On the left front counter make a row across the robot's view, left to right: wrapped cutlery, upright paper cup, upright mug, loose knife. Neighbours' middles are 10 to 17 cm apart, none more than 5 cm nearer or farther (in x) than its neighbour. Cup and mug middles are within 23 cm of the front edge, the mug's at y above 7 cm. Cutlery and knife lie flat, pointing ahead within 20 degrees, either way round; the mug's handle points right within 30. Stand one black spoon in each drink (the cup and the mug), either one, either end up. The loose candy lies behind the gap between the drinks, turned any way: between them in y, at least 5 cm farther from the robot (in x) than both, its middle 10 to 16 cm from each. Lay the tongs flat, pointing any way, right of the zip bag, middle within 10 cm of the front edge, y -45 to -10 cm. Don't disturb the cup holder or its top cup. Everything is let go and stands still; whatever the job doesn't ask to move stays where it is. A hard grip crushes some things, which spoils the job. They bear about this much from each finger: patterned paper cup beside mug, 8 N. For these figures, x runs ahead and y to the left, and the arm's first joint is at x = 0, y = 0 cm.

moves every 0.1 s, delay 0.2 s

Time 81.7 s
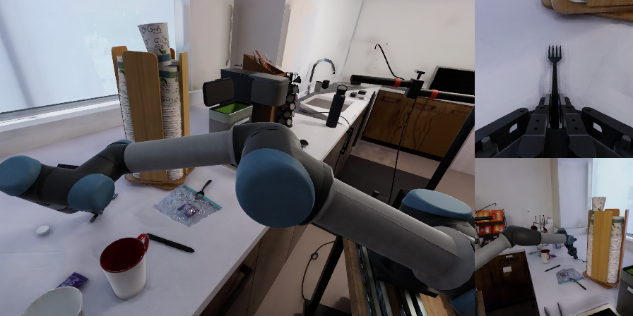C529 R403629382503582557600500494009

R504461491496500500491
R506443482492500501491
R515436457482500501491
R522435436473500502491
R529438418466500502491
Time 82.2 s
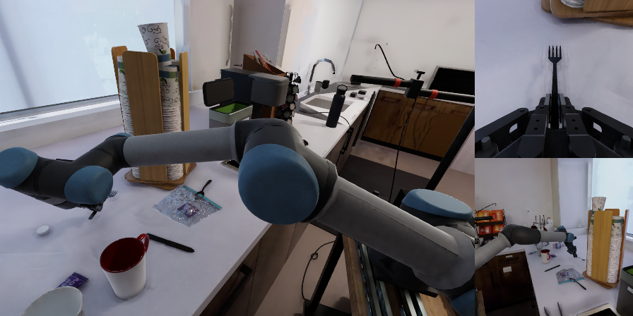C529 R404625381504583556600499494009

R534441406461500503491
R537442400459500503491
R538443397458500503491
R539443396457500503491
R539443396457500503491
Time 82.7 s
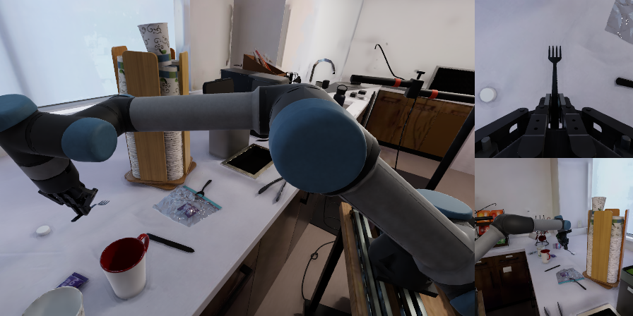C529 R412606356502597523600500494009

R539443396457500503491
R539443396456500503491
R537445400458500503491
R536447405460500502491
R532453416465500502491
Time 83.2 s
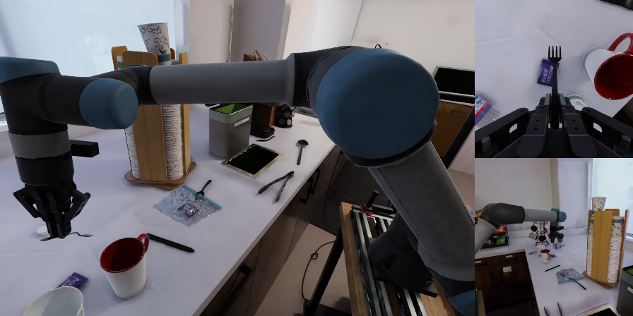C529 R421593328499598483600500494009

R528459427469500502491
R522473445477500502491
R516485460483500502491
R511493475490500501491
R507496486494500501491
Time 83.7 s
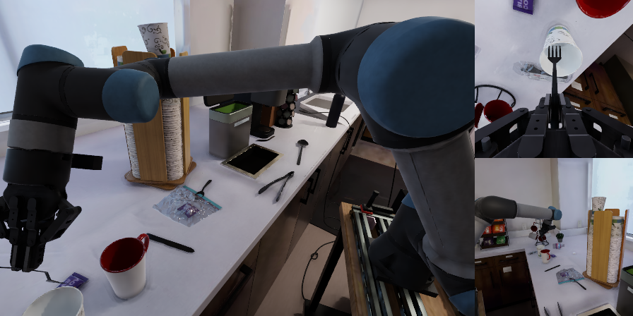C529 R431580301497584446600499494009

R505497493
R503496497
R503496499
R502495499
R502496500
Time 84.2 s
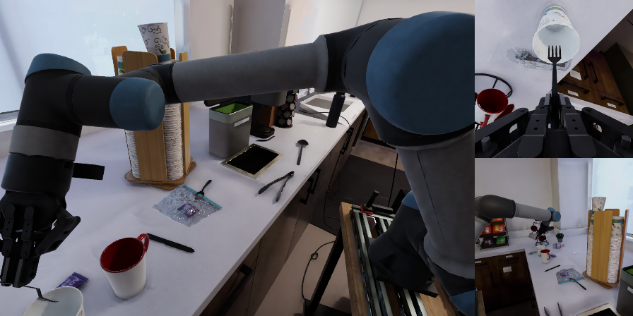C529 R432579296497580440600499494009

R501497500
R501498500
hold
hold
hold
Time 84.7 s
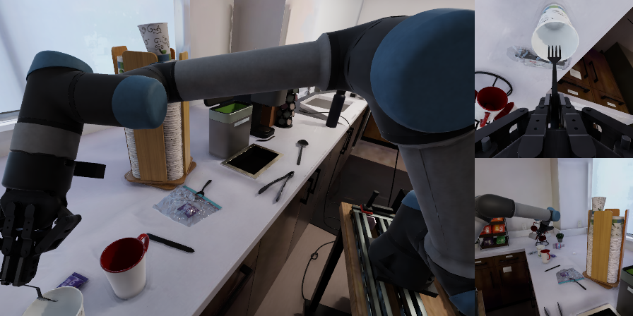C529 R433578296496580440600500494009

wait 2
R500513500
R500525499
R500543499
R500559499
R500567499
R500571499
R501562499
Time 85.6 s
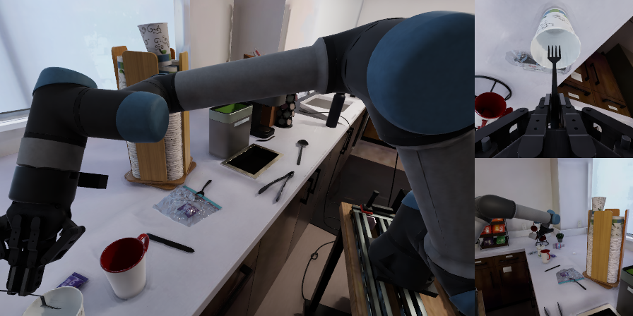C529 R433585295496580440600501494009

R501553499
R501538500
R501525500
R501516500
R501511500
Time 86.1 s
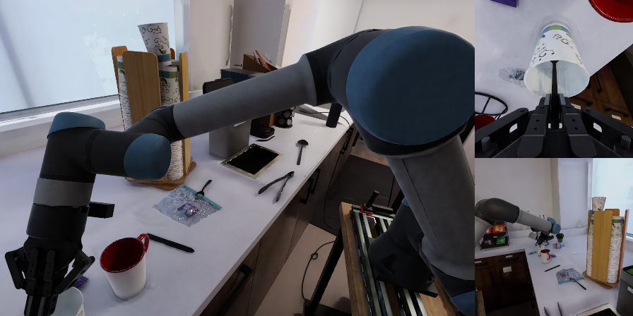C529 R433601295496580440600501494009

R501508500
R501507500
R501506500
R500504500
R500502500
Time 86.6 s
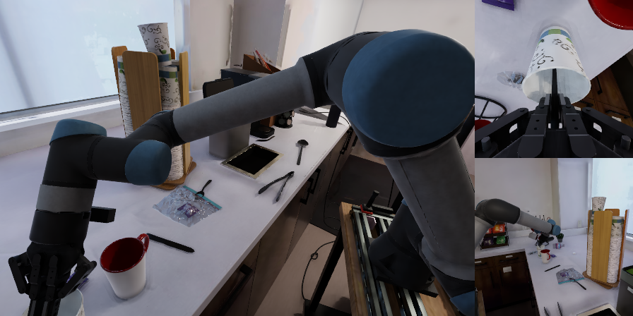C529 R433604295496580440600500494009

hold
hold
hold
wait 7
R500499500500500500517
R500499500500500500517
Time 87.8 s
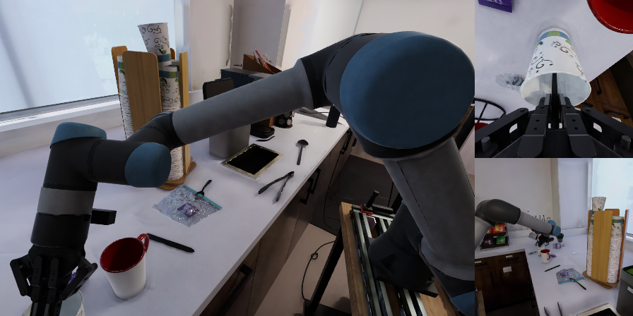C529 R433605295497580440600500494009

R500490506500500500517
R501482513500500500517
R503465528501499501514
R506451541
R524456558501490508500
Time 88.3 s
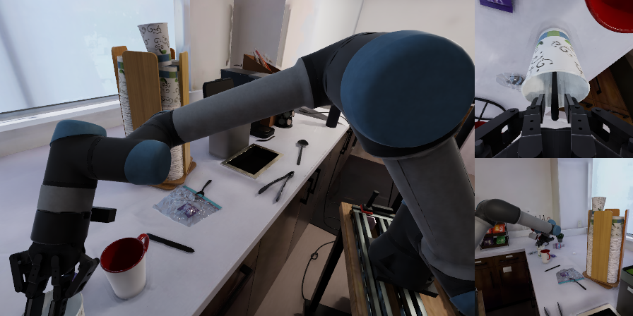C529 R433603296497580440600499494026

R541465571501483514500
R557482581502473522500
R568496588502466528500
R570507593503459533500
R568513597504453537500
